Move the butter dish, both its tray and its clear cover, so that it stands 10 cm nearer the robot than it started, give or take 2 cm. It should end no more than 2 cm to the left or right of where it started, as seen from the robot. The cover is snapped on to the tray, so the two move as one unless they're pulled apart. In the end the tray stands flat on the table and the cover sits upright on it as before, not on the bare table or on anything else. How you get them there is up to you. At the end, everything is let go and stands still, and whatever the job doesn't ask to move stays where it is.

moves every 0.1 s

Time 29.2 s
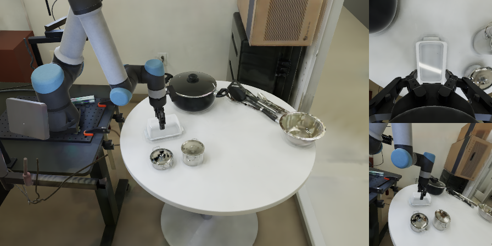C539 R474728525502600500529499404077

R500500500500500500508
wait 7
R500485500
R500470500
R500450500
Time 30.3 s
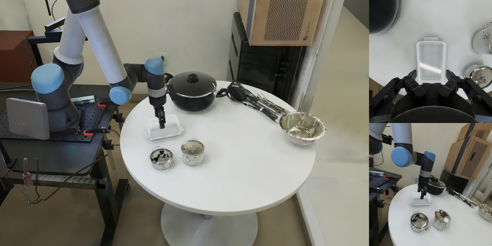C539 R473725525502600500529499404085

R501435500
R501445500
R501460500
R500476500
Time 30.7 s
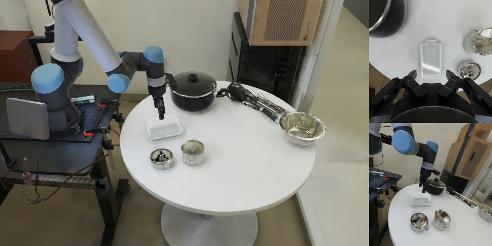C539 R473713525502600500529499404085

R501487500
R501493500
R501496500
R501498500
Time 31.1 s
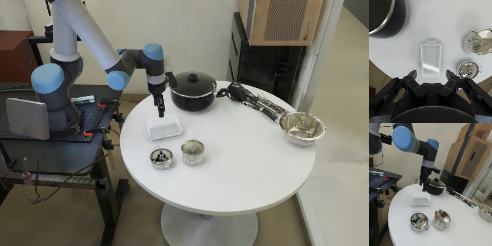C539 R473711525502600500529499404085

hold
hold
hold
hold
